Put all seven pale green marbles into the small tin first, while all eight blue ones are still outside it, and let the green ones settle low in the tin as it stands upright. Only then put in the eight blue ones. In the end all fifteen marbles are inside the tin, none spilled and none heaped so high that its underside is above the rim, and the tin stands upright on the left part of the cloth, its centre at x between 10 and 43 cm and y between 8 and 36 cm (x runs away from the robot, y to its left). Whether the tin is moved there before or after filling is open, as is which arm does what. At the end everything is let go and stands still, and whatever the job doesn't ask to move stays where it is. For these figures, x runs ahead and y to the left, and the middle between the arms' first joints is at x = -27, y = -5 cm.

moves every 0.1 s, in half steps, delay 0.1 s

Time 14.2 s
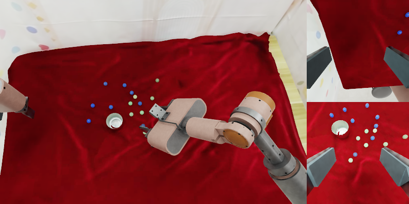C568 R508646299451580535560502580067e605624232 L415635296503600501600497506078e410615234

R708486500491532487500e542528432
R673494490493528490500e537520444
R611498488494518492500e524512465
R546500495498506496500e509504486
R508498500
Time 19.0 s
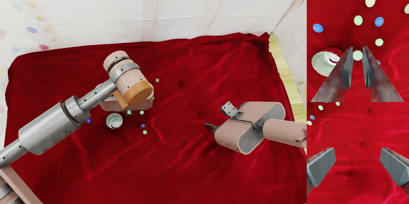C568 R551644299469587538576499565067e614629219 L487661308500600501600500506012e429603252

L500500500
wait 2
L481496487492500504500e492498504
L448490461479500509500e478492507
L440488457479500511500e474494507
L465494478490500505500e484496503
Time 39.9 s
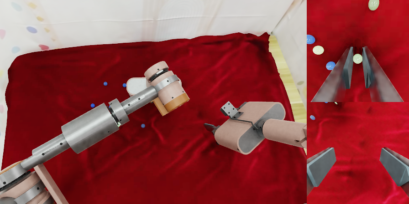C568 R551644299468587538576499565067e614629219 L505666324498598521600501508012e445598254

L469468478486482501500
L492488496
hold
hold
hold
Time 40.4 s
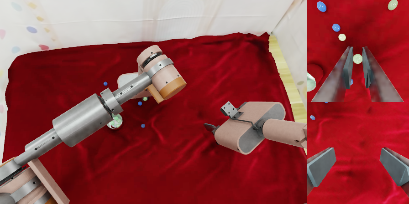C568 R551644299468587538576499565067e614629219 L499660321495599514598503518012e443597255

L485502489494494500500e488502501
L446502461482478499500e462506504
L406496433470464502500e430508504
L382484417464458506500e414508505
L390476422468464506500e418504501
L425480448480478505500e442502499
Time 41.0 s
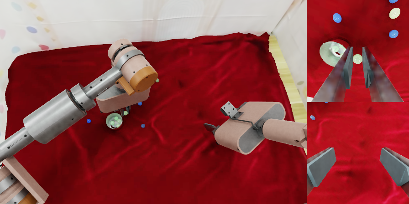C568 R551644299468587538576499565067e614629219 L481659306492599490590511541012e432598256

L467490478492492502500e474500501
L492498496
hold
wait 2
L498508494
L499516490
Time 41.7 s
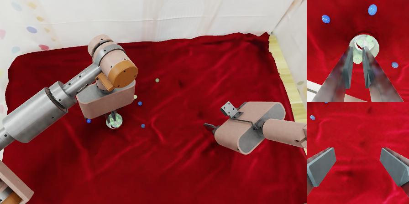C568 R551644299468587538576499565067e614629219 L474657301491598483587516546012e424599255

L501520490
L499522490
L498518494
L498516498
L500510498500500502506
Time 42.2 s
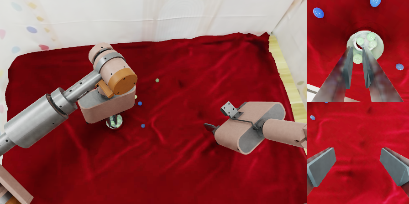C568 R551644299468587538576499565067e614629219 L474661299493598483587515546012e424601254

L500504498500500502506
L500494500
L500486500
L517472525500500500506
L533462550500500500506
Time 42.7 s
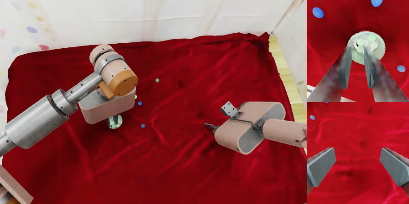C568 R551644299468587538576499565067e614629219 L474661299491598483587516547019e424601254

L528472538
L509488513
L502498500e494494504
hold
hold
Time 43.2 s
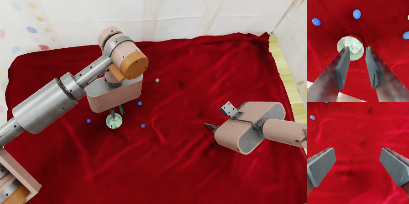C568 R551644299468587538576499565067e614629219 L478656305492598483587516547023e429595258

hold
hold
L507506510504500498500e502498502
L528520542512498497500e516494503
L548532573524498495500e534490506
L557534589530500494500e540488504
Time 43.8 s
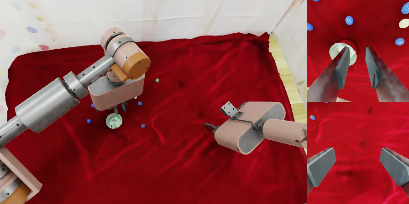C568 R551644299468587538576499565067e614629219 L482659310493599489587511549023e431594259

L551528583528502494500e538488504
L535516556518502497500e528490504
L515506523508502500500e514494503
L504500506
hold
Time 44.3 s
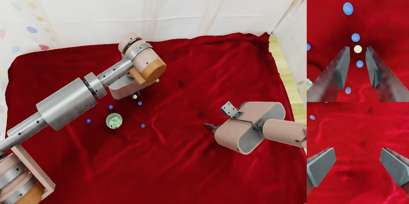C568 R551644299468587538576499565067e614629219 L491664325497600506588500548023e438592260

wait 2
L500508500
L500518500
L500524500
L500526500
L500522498
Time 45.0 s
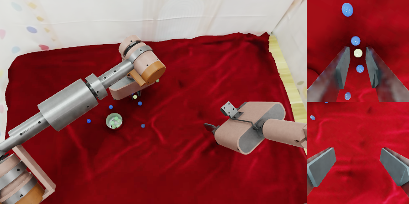C568 R551644299468587538576499565067e614629219 L490667325496600506588500548023e438592260

L500516498
L500508500500500500486
L500504500500500500486
L500498500500500500494
L500494500
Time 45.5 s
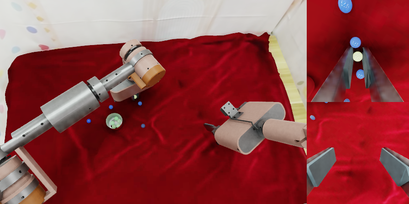C568 R551644299468587538576499565067e614629219 L490670325496600506587500548012e438593259

L500482498
L500470498
L485458479494516500506
L466452458490532499500
L474470470494520500500
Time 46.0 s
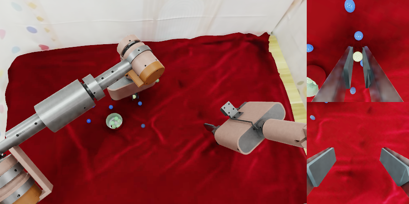C568 R551644299468587538576499565067e614629219 L489663322497600504591501541012e436593259

L490490491
hold
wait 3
L495500490496506500500e496502500
L474496463486522501500e482508495
L454488435478538503500e470514490
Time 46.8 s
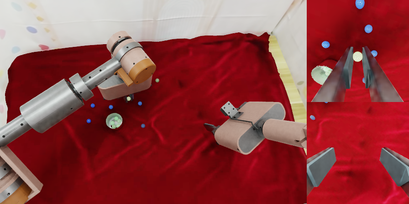C568 R551644299468587538576499565067e614629219 L485660318497600501595503531012e430594259

L440484423474544505500e463518488
L444482427476542503500e467516488
L463486452482530499500e476510491
L483494481492512500500e488504497
L496498496
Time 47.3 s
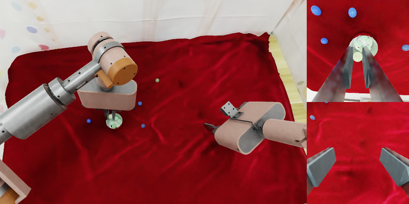C568 R551644299468587538576499565067e614629219 L473657302491598483600508497012e424597257

hold
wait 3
L500510504498516496500
L500518508498532494500
L498512506498520496500
L498512506498520498500
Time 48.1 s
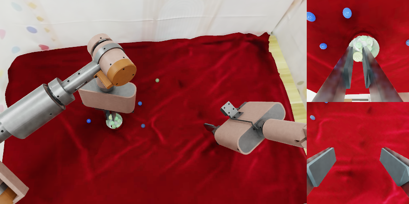C568 R551644299468587538576499565067e614629219 L473659302492598483599505484012e423597257

L500516506498528496500
L500514504498522496500
L498508502500508498509
L498506500e508510492
L500504500500500500514e512510493
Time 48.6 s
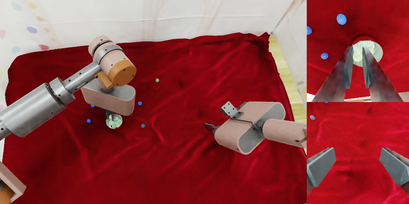C568 R551644299468587538576499565067e614629219 L473661304492598483595502469012e423596258

L502500500498500500506
L524482503498504500504
L544466506500506500500
L534474506
L514490503
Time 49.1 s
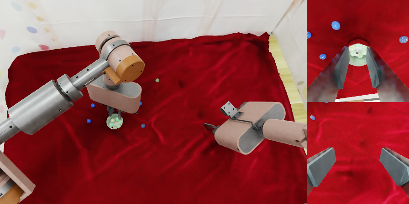C568 R551644299468587538576499565067e614629219 L478658305493598483594502467024e427595259

hold
hold
hold
L506504508504500498500e502500500
L524516533512498495500e510502499
L549528563525496491500e524504495
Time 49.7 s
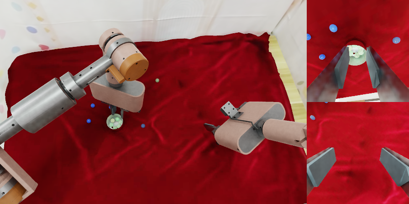C568 R551644299468587538576499565067e614629219 L480658306493599485594502467024e429594259

L569532588537494488500e533508492
L582528605543496484500e537508490
L588520609545500482500e539508490
L589508601545504484500e539508490
L581498585541506486500e535506490
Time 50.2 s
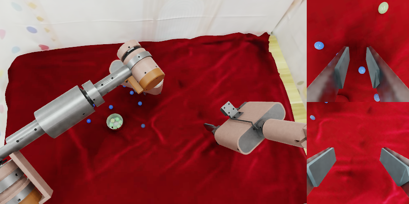C568 R551644299468587538576499565067e614629219 L498664331506598520595501470024e436595257

L567492564531506488500e527504491
L540494536518504493500e518502495
L515498515508502498500e508502496
L504500502
hold
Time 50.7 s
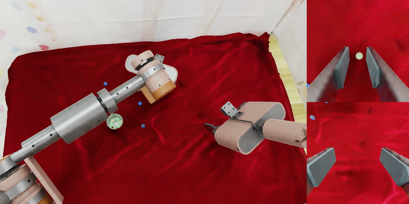C568 R551644299468587538576499565067e614629219 L510663343513591539594500467024e441596256

hold
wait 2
L500510500
L502520498
L502526498
L500528498
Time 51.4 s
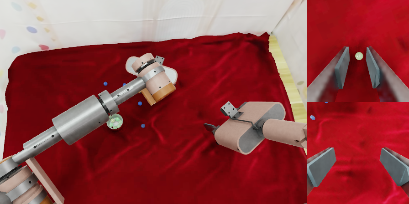C568 R551644299468587538576499565067e614629219 L510665343513591539594500467024e442597255

L498522500
L500516500
L502508500500500500484
L502502500500500500484
L498500498498500500494
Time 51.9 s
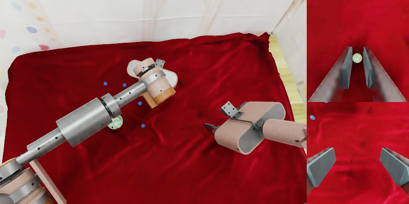C568 R551644299468587538576499565067e614629219 L511669343514591539594500467014e443598255

L500496500
L500482502
L500470500
L481458477486500505506
L462450456469500512500
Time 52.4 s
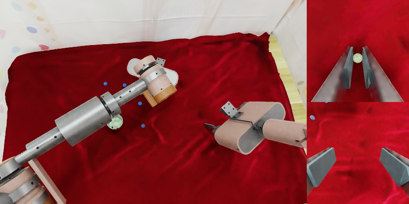C568 R551644299468587538576499565067e614629219 L510666341513592536594500466012e443597255

L475464473480500507500
L492486498
hold
hold
hold
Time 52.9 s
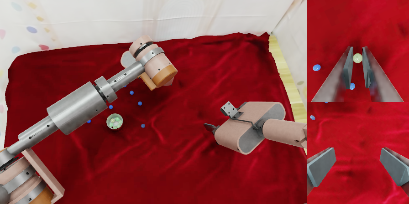C568 R551644299468587538576499565067e614629219 L505660337509596526594501467012e442593258

L493500490496498502500e498500500
L470504466488498505500e484504499
L444508435475496509500e468510498
L421506409467496510500e454514497
L410496395463498512500e448516495
L406488391461500514500e448514495
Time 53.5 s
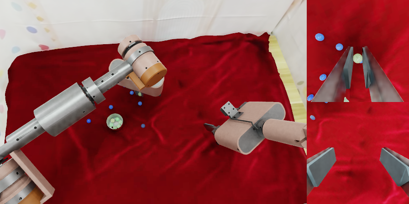C568 R551644299468587538576499565067e614629219 L493661322502600508595501468012e436595258

L411482399465502514500e452512495
L426480420473504513500e460508494
L453484449484504507500e474506497
L481494481494500502500e490502499
L496498496
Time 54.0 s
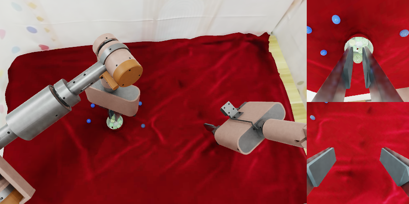C568 R551644299468587538576499565067e614629219 L476657302492598484594502466012e426597257

hold
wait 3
L500508500
L500516500
L500512500
L500512500
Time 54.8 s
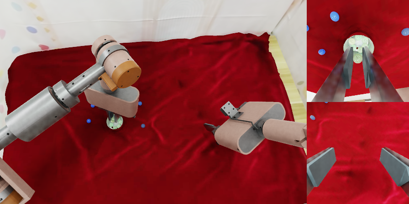C568 R551644299468587538576499565067e614629219 L476658302492598483594502467012e425598256

L500514500
L500512498
L500510498500502502509
L500508500
L500504500500500500514
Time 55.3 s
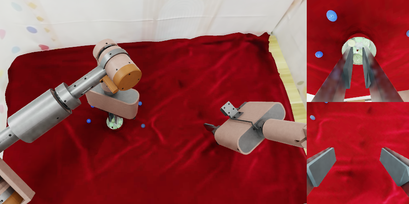C568 R551644299468587538576499565067e614629219 L476661301492598483594502467012e425599256

L500498500500500500506
L498476496500500500504
L498456492
L498470494
L500490500
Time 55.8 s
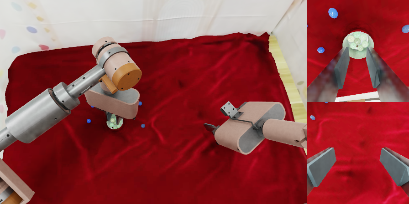C568 R551644299468587538576499565067e614629219 L476657300492598483594502466024e425598256

hold
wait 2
L511506511502500498500e508496502
L542520538508498494500e528490508
L574532566517498491500e549482513
L588534579523500489500e561476513
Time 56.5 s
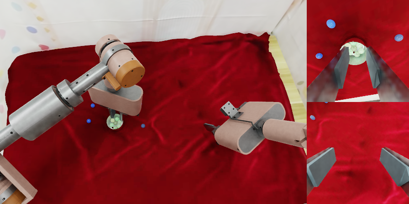C568 R551644299468587538576499565067e614629219 L481659305495599487595501468024e428597257

L580528575523502491500e557478511
L553518551514502495500e542482508
L523506521e520490503
L504500504
hold
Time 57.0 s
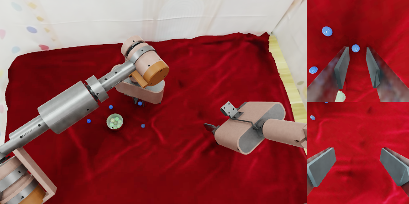C568 R551644299468587538576499565067e614629219 L496664318501600500594499466024e438593259

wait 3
L500510500
L498518502
L498524500
L500528500
L500522498
